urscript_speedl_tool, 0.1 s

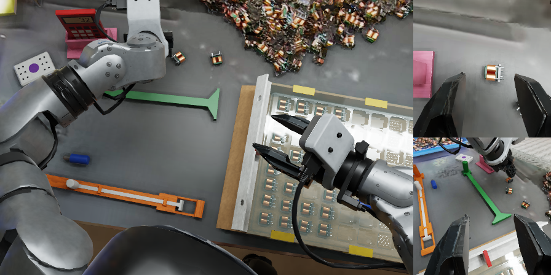R 84 557 136, -79 35 51, 54 1 84, 41. L -94 682 339, -5 80 60, 100 2 5, 43. Camera 724, 0 97 23, 100 0 0

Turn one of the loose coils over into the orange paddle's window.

speedl(in_tool([0.000, 0.000, 0.000, 0.00, 0.00, 0.00]), a=5) # right
rq_move(126) # right
speedl(in_tool([-0.015, 0.017, 0.009, -0.06, -0.06, 0.02]), a=5) # left
rq_move(120) # left
